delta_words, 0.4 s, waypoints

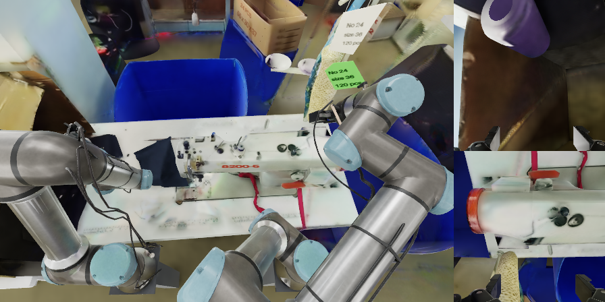R 321 576 461, 0 87 50, -100 2 -3, 88. L -667 782 551, -81 22 54, -55 0 -83, 88. Camera 1459, 1 86 52, 100 -2 0

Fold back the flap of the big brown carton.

L left 21 up 84 tipaway 0
